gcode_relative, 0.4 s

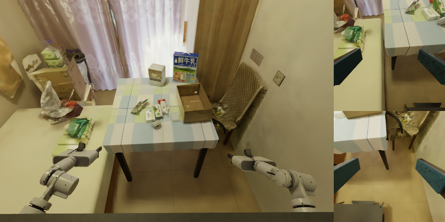R 496 -392 156, 68 4 -73, -1 -100 -7, 94. L 530 417 188, 76 1 -65, -2 -100 -4, 94. Base. Camera 57 -2 949, 71 0 -71, 0 -100 0

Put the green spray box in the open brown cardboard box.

T1 G91 G1 X-35.0 Y27.0 Z-6.2 A2.6 B11.7 C-5.5 S94.0
T2 G91 G1 X-0.3 Y0.0 Z-0.4
